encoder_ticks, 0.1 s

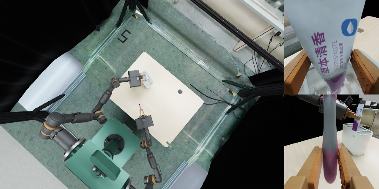R joints 137 -86 28 88 -13 -12 -150, 433 25 183, 57 81 -13, 82 -57 1, 14. L joints -139 -113 85 -86 -29 55 58, 680 188 166, 72 -61 -33, -66 -75 -5, 37. Camera 470 48 1395, 6 5 -100, 65 -76 0
3611,1069,2369,3046,1906,1910,346,14,469,759,3010,1066,1721,2670,2712,37

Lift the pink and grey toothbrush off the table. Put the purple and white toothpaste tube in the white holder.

3611,1072,2369,3045,1907,1912,346,8,474,760,3011,1074,1720,2658,2721,31
